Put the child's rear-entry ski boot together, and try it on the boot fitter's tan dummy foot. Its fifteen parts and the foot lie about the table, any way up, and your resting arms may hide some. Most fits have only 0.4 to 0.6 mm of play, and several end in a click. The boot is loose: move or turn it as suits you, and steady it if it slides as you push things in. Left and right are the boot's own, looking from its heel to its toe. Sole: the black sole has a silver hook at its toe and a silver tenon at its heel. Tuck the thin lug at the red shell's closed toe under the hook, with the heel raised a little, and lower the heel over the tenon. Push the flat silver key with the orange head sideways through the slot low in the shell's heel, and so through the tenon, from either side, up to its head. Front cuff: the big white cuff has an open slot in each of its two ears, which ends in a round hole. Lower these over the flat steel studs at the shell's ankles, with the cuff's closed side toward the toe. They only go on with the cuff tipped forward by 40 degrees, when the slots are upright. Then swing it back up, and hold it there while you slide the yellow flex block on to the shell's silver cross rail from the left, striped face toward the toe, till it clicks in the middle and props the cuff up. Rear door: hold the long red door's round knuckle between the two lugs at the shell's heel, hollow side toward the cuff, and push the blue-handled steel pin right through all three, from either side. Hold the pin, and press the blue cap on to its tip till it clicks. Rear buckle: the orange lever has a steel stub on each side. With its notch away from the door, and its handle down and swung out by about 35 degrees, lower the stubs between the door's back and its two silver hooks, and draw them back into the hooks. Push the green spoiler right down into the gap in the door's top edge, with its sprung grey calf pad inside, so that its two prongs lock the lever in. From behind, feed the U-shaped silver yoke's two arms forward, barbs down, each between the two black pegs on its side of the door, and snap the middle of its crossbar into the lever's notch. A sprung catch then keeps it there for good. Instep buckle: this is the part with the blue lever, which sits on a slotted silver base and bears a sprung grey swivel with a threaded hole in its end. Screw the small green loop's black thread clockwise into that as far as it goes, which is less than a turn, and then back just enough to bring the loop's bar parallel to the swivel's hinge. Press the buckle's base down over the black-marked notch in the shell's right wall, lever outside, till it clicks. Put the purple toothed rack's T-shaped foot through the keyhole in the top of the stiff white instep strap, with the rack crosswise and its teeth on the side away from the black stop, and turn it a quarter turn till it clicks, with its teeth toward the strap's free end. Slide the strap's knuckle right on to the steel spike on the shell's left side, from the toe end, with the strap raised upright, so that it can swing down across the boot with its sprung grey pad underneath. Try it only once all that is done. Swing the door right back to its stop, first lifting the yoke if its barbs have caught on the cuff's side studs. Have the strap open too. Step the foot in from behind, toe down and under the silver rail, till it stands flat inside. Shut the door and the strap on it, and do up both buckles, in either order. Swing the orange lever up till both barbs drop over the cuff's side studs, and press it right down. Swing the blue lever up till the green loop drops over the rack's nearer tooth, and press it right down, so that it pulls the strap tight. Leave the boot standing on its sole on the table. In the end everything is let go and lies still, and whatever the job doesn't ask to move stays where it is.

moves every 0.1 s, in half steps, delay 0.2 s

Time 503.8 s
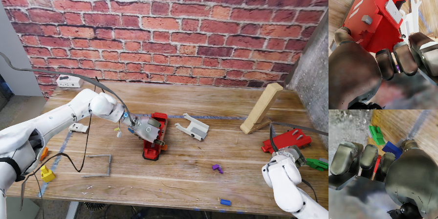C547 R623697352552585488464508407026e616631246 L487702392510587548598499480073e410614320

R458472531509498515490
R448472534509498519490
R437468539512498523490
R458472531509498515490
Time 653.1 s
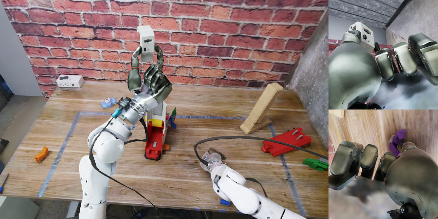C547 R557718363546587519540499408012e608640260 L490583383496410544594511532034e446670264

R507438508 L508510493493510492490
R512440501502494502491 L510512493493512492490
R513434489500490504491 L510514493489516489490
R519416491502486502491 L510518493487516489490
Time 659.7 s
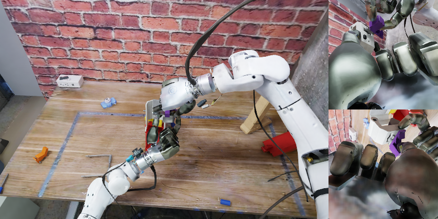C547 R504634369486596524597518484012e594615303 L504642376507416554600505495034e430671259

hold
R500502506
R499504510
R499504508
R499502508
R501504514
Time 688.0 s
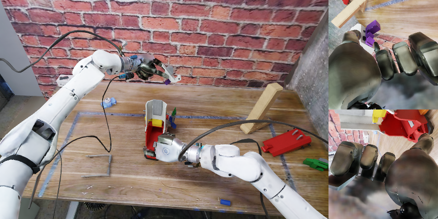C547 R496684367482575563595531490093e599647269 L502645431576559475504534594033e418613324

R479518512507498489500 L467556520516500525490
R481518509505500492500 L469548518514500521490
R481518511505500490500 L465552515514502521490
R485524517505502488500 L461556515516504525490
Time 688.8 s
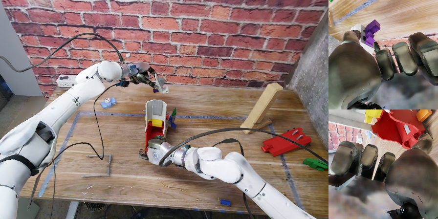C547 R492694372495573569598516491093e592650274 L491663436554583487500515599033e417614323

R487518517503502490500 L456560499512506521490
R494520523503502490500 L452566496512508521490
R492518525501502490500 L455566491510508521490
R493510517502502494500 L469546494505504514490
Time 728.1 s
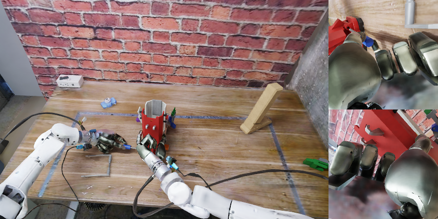C547 R490683386519497598598501481083e586650280 L457711386583533455505576565015e397643294

R502496504 L506502500
L506502500
L506502500
L504502500
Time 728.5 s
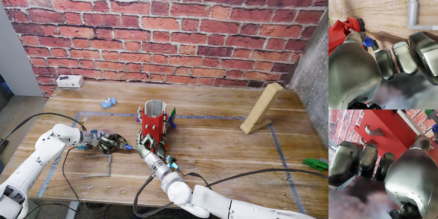C547 R490682386519496598598501481083e586650280 L457711386583533455505576565015e398643294

L504500500
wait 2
L508500499
L516500499
L520500497500502500490
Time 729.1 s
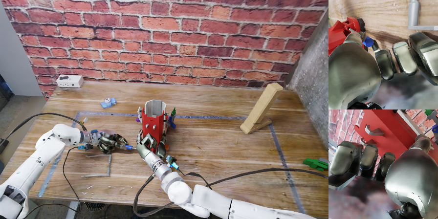C547 R490682386519496598598501481083e586650280 L458711386583533455505576565015e398644294

L522500494
L520502497
L520500497
L514500497
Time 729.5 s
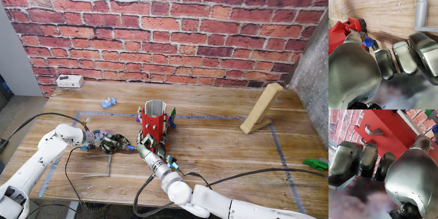C547 R490682386519496598598501481083e586650280 L462711385583533455506576565015e398644294

L514500497
L516500497
L514500497
L514500497498502498490
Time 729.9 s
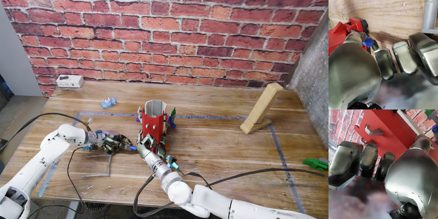C547 R490682386519496598598501481083e586650280 L464711385583533455506576565015e399645294

L516500497
L514500497
L508498499
L504498500
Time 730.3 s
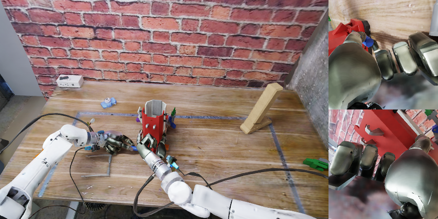C547 R490682386519496598598501481083e586650280 L466711384583532454506576564015e399645294

L504498500
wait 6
L510500497
L518500497
L522500496
L522500494
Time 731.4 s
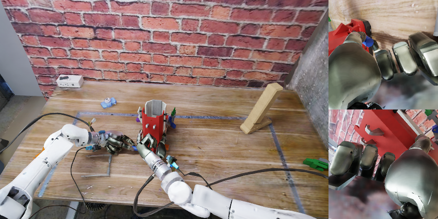C547 R490682386519496598598501481083e586650280 L468711384583532454507576564015e400645294

L522500494
L522500494
L524500494
L525500492
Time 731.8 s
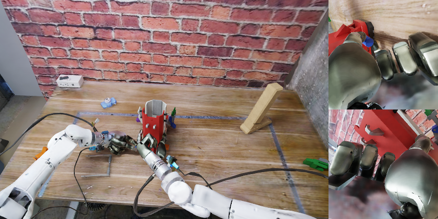C547 R491683386520496598598501480083e587650280 L470711384583532454506576564015e400646293

R496500496 L525500492
R496500496 L525500492
R496500498 L525500492
R496500498 L527500492
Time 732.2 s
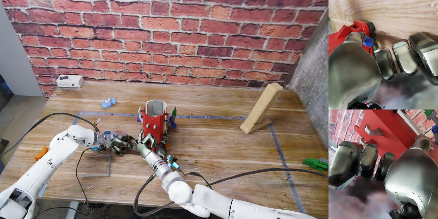C547 R491683386520496598598501480083e587650280 L473711383583532454505576564015e400646293

R496500496 L522500492
R496500496 L508500495
R496500496 L506500496
R496500498 L506500496
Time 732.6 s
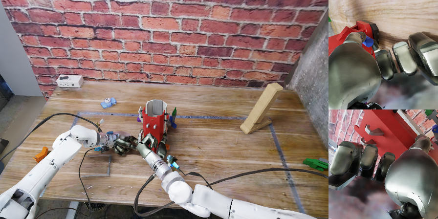C547 R491682386520496598598501480083e587650280 L475711383583532454506576564015e401647293

R496500498 L504500498
hold
hold
hold
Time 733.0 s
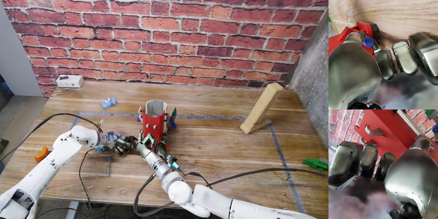C547 R491683386519496598598501481083e587650281 L476711383583532454506576564015e401647293

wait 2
R498502502494500502490
R501502508490500503490
R499502508490498501490
R498502506492498501490
R500500502494498500514
R498500500498498500512
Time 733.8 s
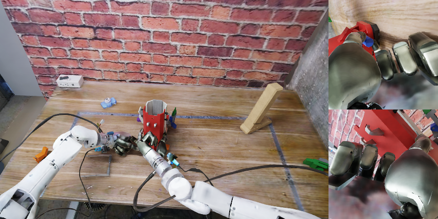C547 R491683388520503598598501480083e587649281 L476711383583532454506576564015e401647293

R498500498500498500512
R504502500
R506502502
R506502502
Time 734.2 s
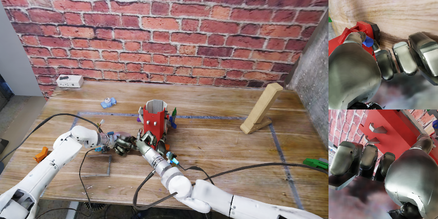C547 R490683388518503598598501482089e587649282 L476711382583532454507576564015e401647293

R506502502
R506502500500502500505
R506502500500502500505
R506502500
R506504500
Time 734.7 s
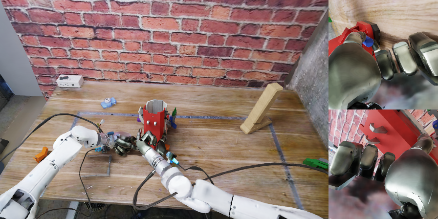C547 R490682388519503598598501481093e587649282 L476711382583532454507576564015e401647293

R506504500
R506502502
R506502502
R506502502
R506502502
R506502502
R504502502
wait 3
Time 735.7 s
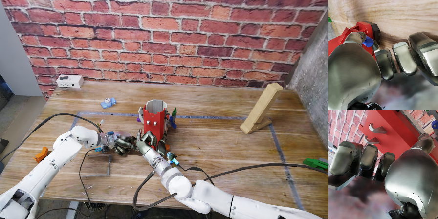C547 R490683388519503598598502481093e587649281 L476711382583532454507576564015e401647293

R498500470496504504500
R492500440490506507500
R485502437489504509500
R491504457483508513500
R500508474475512520500
R502504478474514522500
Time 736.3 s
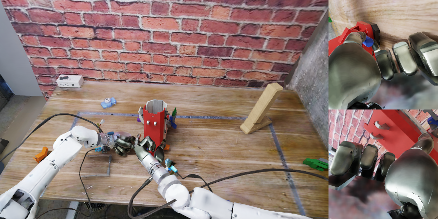C547 R489683378524513596597506475093e588651278 L476711382583532454507576564015e401647293

R500502478474514524500
R502504476472512524500
R506506477472512524500
R514506479474512524500
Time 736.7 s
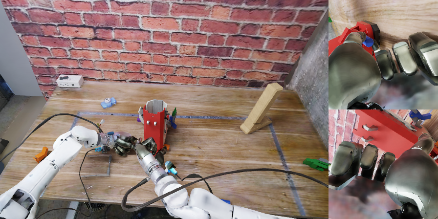C547 R491686373529539587591516462093e588652275 L476711382583532454507576564015e401647293

R522510478474512522500
R528512478474512524460
R532510478474512524460
R541514479474514524467
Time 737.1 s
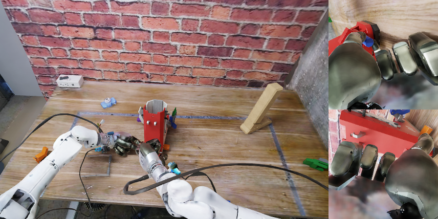C547 R494688369528558577586521453073e590652273 L476711382583532454507576564015e401647293

R547514481474514524488
R555516480476514526495
R561514482478514526500
R571518479478516524500
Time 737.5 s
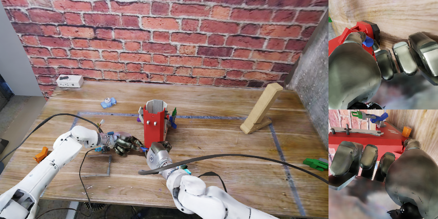C547 R503692364521578560575527439038e597649266 L476711382583532454507576564015e401647293

R577516480480516524500
R553510488489510515500
R555510488491510513500
R561512480485512519500
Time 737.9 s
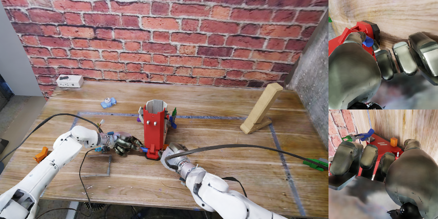C547 R514694361513587548565529430038e606643259 L476711382583532454507576564015e401647293

R565512485487512515500
R569510487491512513500
R569508481489514517500
R575510480489514517500
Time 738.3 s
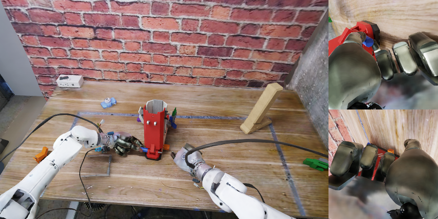C547 R523696358506591540556531423038e612636254 L476711382583532454507576564015e401647293

R575508480491514515500e531442458
R579508478491514515500e527438458
R578508476491516517500
R580508474491516517500
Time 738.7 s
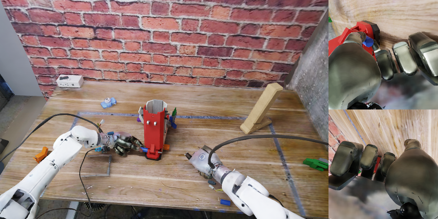C547 R538697354495594533542532415038e618622247 L476711382583532454507576564015e401647293

R582508472491516517500
R576506474491512513500
R574510467489514519500
R579512456486520525500e491514398
